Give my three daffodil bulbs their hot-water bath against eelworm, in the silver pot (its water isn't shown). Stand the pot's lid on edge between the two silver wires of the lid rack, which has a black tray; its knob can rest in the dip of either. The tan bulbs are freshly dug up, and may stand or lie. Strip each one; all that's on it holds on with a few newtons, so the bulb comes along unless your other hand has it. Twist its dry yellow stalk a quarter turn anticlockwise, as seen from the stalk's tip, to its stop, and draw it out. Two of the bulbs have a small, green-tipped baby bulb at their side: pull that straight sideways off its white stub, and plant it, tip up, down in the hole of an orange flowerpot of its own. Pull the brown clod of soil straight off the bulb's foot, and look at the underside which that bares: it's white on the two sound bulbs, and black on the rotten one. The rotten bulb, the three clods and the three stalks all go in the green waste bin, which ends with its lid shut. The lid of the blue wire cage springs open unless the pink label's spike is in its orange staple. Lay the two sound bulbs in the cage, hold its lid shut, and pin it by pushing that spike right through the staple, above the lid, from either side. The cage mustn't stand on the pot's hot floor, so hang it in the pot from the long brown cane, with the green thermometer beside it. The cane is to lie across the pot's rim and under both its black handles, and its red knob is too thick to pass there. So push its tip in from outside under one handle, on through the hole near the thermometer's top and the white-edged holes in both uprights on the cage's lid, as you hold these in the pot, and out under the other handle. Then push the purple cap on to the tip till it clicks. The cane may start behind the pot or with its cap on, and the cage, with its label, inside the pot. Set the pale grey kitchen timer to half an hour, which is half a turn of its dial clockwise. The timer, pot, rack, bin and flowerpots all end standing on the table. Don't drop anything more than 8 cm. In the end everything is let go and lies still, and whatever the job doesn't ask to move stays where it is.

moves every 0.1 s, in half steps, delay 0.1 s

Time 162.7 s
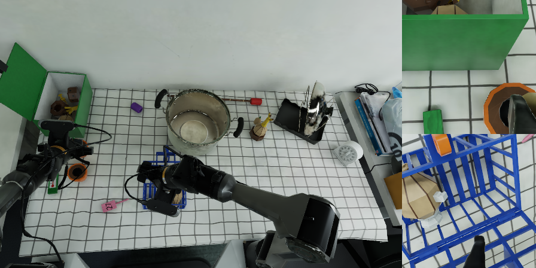C561 R490683305466590526409461514075 L426697335500579561600500499023

R493414538513522531500 L496522500
R493424532512518527500 L496522498
R497418534511520529500 L496524496
R501410536511522533500 L497526494
R501422532510520527500 L497524494
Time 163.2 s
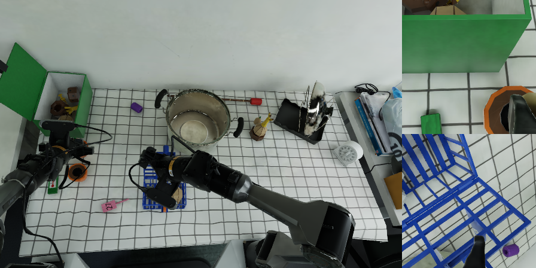C561 R489671311455582536419445523075 L426699336500579562600500499023

R505418533511520531500 L497526494
R511412535511522533500 L497530494
R509426529510518527500 L497528494
R515426531508522529500 L497526494
R521420536509524533500 L496524496
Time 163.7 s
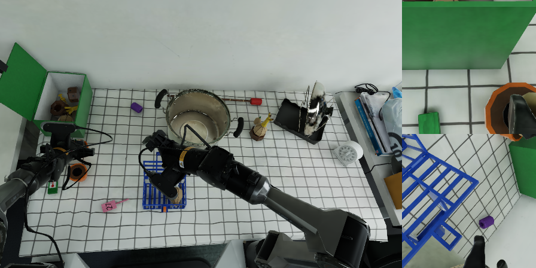C561 R490657317446570547435430530075 L426702336500579561600500500023

R517430530508520529500 L499520494
R521430530507520531500 L499518494
R529428533507524533500 L499516494
R541422540507530537500 L499516494498498500517
R546422542506532541500 L499516494498498500517
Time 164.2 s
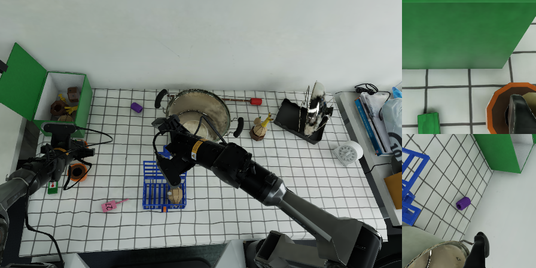C561 R495645324442557558455418536075 L426702336500579562600500500024

R552430545504532541500 L499514494498498500513
R554438545504532541500 L499512494
R560448547505532539500 L498508496
R564456548503532538500 L498504498
R570466550503534538500 L499488492
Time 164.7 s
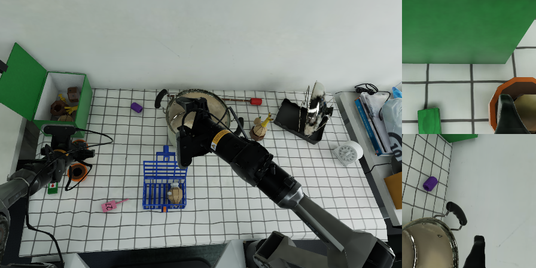C561 R506635334445542572486410542075 L426704336500579561600500501039

R572474549501534538500 L501472486
R550480530502522528500 L501474486
R550488530502520524500 L500458480
R557494533502524526500 L500446472
R554494529500522524500 L500450474
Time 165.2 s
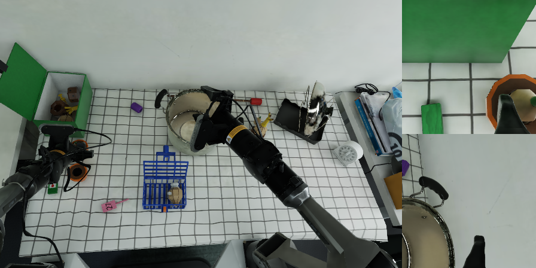C561 R519634344454533582512410543075 L426699333500579561600500500039

R556502527498522526500 L498458476
R562506530500524526500 L496462480
R562508528500522524500 L495464484
R564514526500522524500 L497474490
R566520526498522526500 L498482498
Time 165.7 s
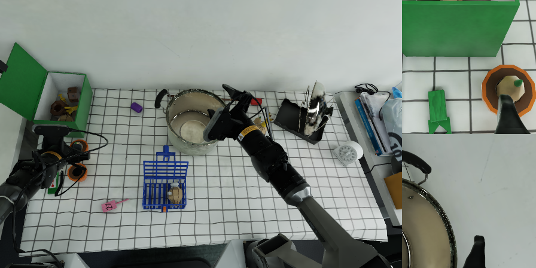C561 R532639351464529588532415541075 L426693329500580560600499500039

R566526526498522526500 L498484502
R566532524496522524500 L498486502
R567538520496520522500 L498484504
R569540518496520522500 L498484504
R547526512499514516500 L498488502
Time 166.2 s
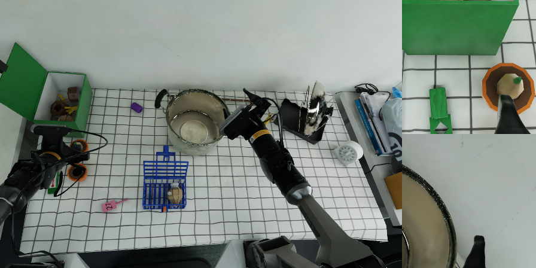C561 R548646355475528593553423537075 L426692329500580560600499501039

R545526510499512516500 L498494502
R553532509498514518500
R564542508496518522500
R546530504497512516500
R546530502497512516500
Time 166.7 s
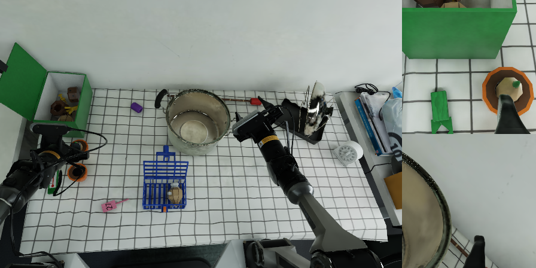C561 R560655357484528595566432532075 L426691329500579561600500500039

R552536499498514518500
R562546497496516522500
R544534498499512516500
R543534496498510518500
R547538492498510522500
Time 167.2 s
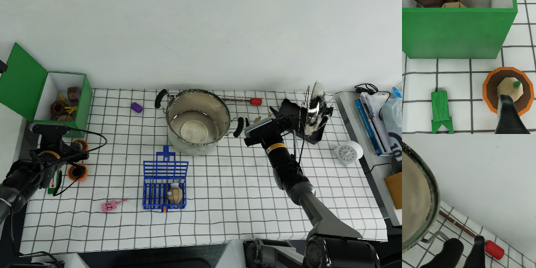C561 R572663356491530595577441526075 L426691329500579561600500501039

R557548489496514526500
R554556485493512530500
R552558484493510532500
R544554484493506530500
R537558485491502531500
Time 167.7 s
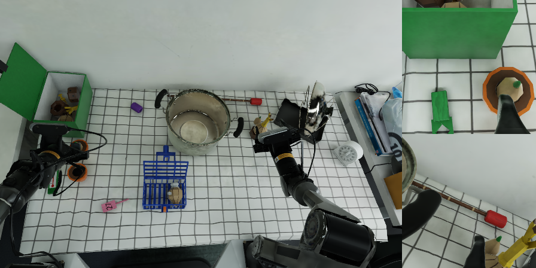C561 R585675353496533594589458519075 L426691329500579561600500501039

R533562485489500533500
R523554486491498529500
R515550487490496525500
R507546489492494523500
R505542490492492521500
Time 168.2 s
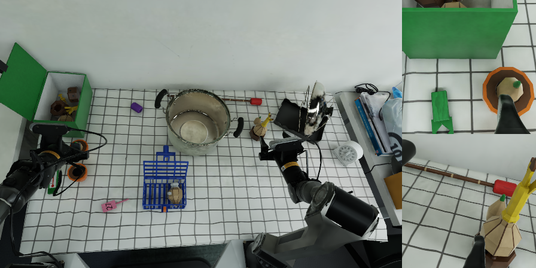C561 R592688350490539592596478519075 L426691329500579561600500501039

R505532494494492518500
R502520498495494514500
R502514500497494510500
R502512502497494508500
R502512502497494508500
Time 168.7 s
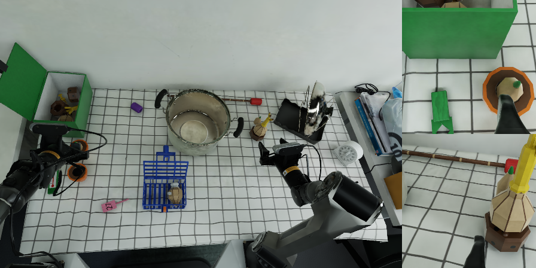C561 R593695348483543589597490523075 L426691329500579561600500501039

R500512500497494508500
R500512500499496508500
R500512500499496506500
R500506502
hold
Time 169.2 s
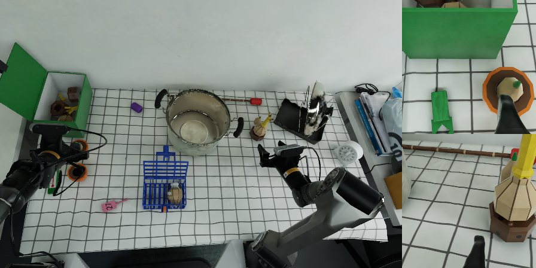C561 R593699347480544588597496525075 L426691329500579561600500501039

R500496504
R500494504
R500496502
hold
hold
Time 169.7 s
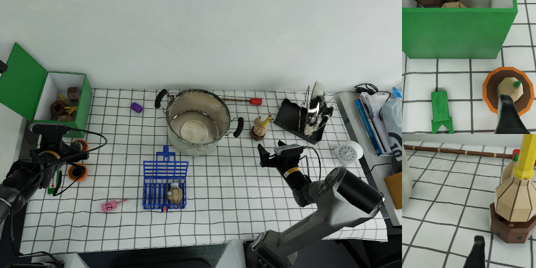C561 R593699348479543588597496526075 L426691329500579561600500501039

hold
hold
R499504512 L502490500498504504540
R496508522 L502482500495510506540
R491514539 L510466499493520507531
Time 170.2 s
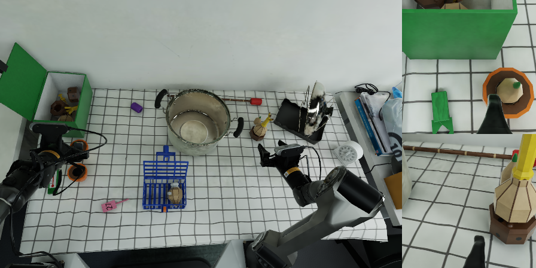C561 R593699348478543588596496526075 L426690329500580561600500500063

R488520549 L518454498491530507512
R489524557 L533444495494538503500
R489526559 L545440494496542502500
R489528559498500498500 L553438493502546498500
R489528557 L555436493504546496500
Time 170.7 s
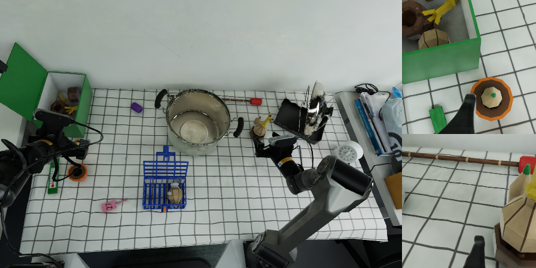C561 R590703359477542588596497527075 L430679330510582557597504477084

R492526547 L557434493508546495500
R493522539 L559432491512546495500
R496518528 L559432491515546493500
R498514520 L559430489517544493500
R499510510 L557430489519542494500
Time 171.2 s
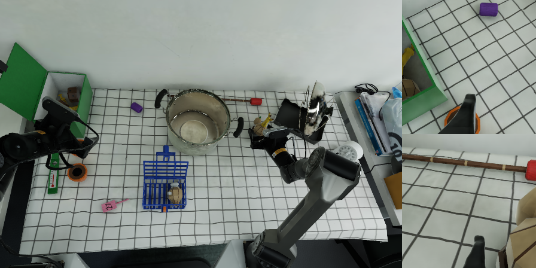C561 R588707368476542588596496528075 L442664331532576557584505446084

R500508504 L555428487521540494500
R500506502 L545440486518534496500
R500506500 L537450487516528495500
R500506500496502498460 L525470490510518497500
R502504500498502500460 L515484493506510497500
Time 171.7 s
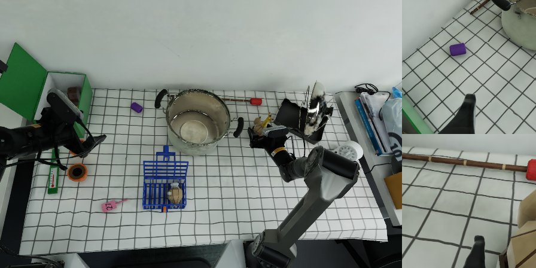C561 R588707369477542587596496528068 L449654330545569557572510431084

R502502500498500500460 L510492495502504496500
R500500500500500500460 L508494495
R500500500500500500460 L507496495
R500500500500500498460 L507496495
R500482500 L506498497
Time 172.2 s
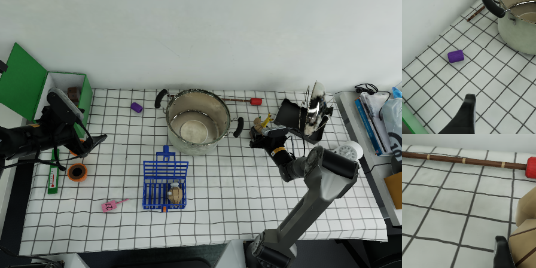C561 R588708369477543587596496527046 L450652330547567558571511430084

R498464500 L504500496
R500436502
R498410504
R493418505506498503490
R498416518508506503490
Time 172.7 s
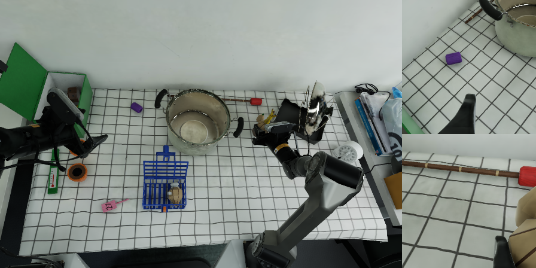C561 R589701369479546586597496525046 L451652330548567557570510430084

R504410528510514503490
R507404535512518503490
R501398538513522507490
R493398539513524511490
R484396541511526515490
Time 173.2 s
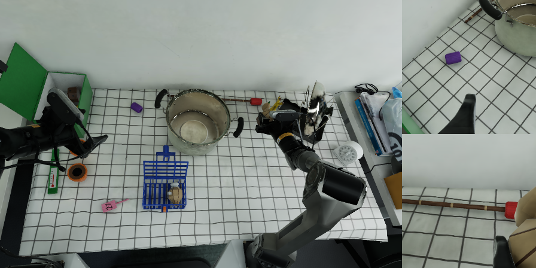C561 R589687374487544589599497515046 L451652330548567557570510430084

R469402537508524521490
R453406530504522524490
R444412525504520526490
R434422518500516528490
R427428512498510528490
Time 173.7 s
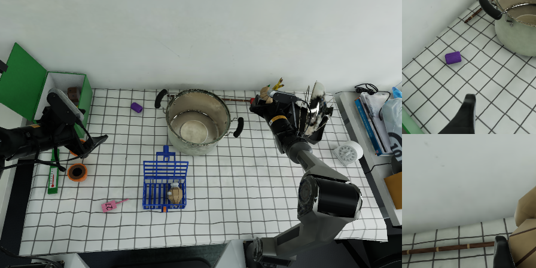C561 R581674380496545589599511499046 L451652330548567557570510430084

R423434507496508528490
R445446505500506520490
R442448501500502520490
R434448498498500522490
R422444499496500526490
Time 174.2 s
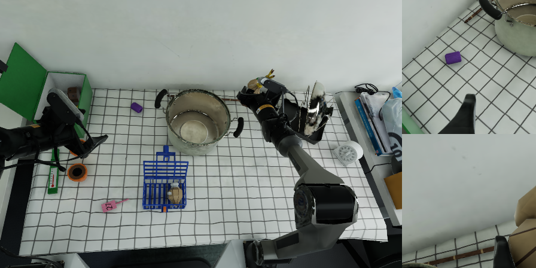C561 R567669381493551586596526492046 L451652330548567557570510430084

R438448501500498520490
R438450497500498520490
R430452494498498522490
R420448493496498526490
R438452495500498520490
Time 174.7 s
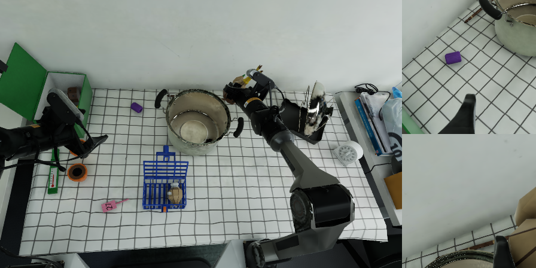C561 R551665379484557581591540490046 L451652330548567557570510430084

R438454495498496520490
R430458492496494522490
R419456489494494526490
R436464492496494520490
R437470490494494520490
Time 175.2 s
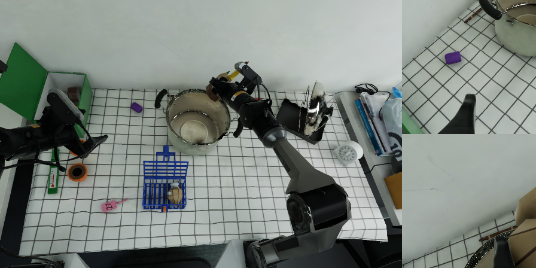C561 R537661377474559576585551489046 L451652330548567557570510430084

R431474490492492519490
R421474487490492523490
R437474490496494518490
R437476488494494518490
R431476486492494519490
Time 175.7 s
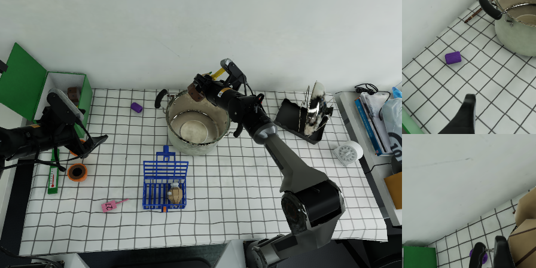C561 R522660373463562569578561488046 L451652330548567557570510430084

R419476481490492523490
R439478485494494520490
R437480482492494519490
R432482480490494519490
R422482477486492521490
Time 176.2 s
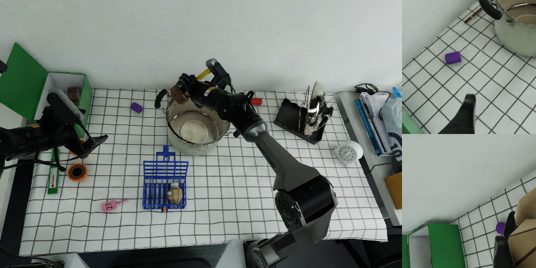C561 R509660369453564561572568485046 L451652330548567557570510430084

R439482483490494517490
R440484479490494517490
R434486474488494517490
R424486469486494521490
R442486477491494515490
